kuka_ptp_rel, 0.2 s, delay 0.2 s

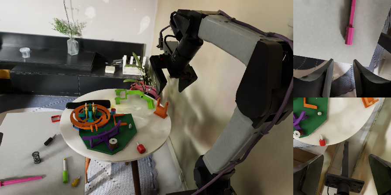R joints 7 80 81 -65 -5 -4, 288 -258 213, 41 15 -90, 23 -97 -6, 83. L joints 18 81 35 -49 27 100, 180 322 11, 7 -45 -89, -99 -17 1, 37. Camera -269 -20 560, 80 -24 -55, -21 -97 11

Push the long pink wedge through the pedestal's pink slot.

R: PTP_REL {A1 -1.03, A2 -0.10, A3 0.88, A4 -1.29, A5 1.09, A6 0.99}
R: GRIP(84.1)
L: PTP_REL {A1 -0.13, A2 -0.45, A3 -0.11, A4 0.26, A5 -0.02, A6 -0.62}
L: GRIP(37.3)
